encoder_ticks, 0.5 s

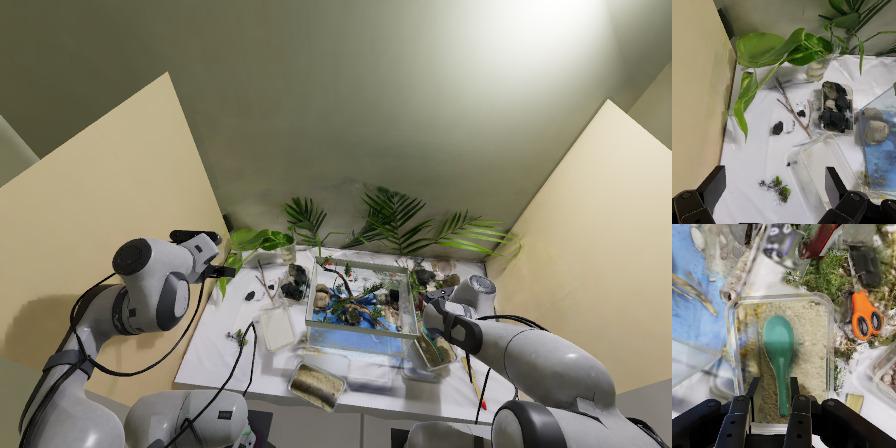R joints 2 -20 -12 -164 -3 143 -29, 345 -358 133, -1 4 -100, 35 -94 -4, 30. L joints 6 -63 7 -161 1 126 7, 349 373 389, 47 0 -88, 4 -100 3, 88. Camera -73 -5 1109, 68 4 -73, 10 -99 3
2066,1824,1912,188,2018,3678,1719,30,2117,1334,2124,217,2058,3481,2123,88

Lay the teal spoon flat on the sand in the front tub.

2069,1849,1907,187,2017,3702,1704,31,2117,1334,2124,217,2058,3481,2123,88
